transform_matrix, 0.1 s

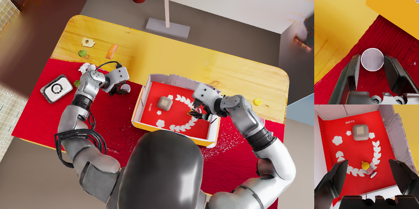R 304 -40 110, 12 60 -79, 98 -21 -1, 68. L 320 242 20, 31 -49 -82, -82 -56 3, 37. Camera 57 20 787, 29 10 -95, 30 -95 -1
right matrix: 0.173 0.977 0.124 0.304 0.773 -0.213 0.598 -0.040 0.611 -0.007 -0.792 0.110; gripper: 0.068
left matrix: 0.476 -0.825 0.305 0.320 -0.667 -0.565 -0.486 0.242 0.573 0.027 -0.819 0.020; gripper: 0.037

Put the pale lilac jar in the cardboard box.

right matrix: 0.177 0.974 0.139 0.301 0.744 -0.224 0.629 -0.089 0.644 -0.008 -0.765 0.150; gripper: 0.069
left matrix: 0.457 -0.831 0.318 0.321 -0.674 -0.556 -0.486 0.245 0.581 0.008 -0.814 0.055; gripper: 0.000
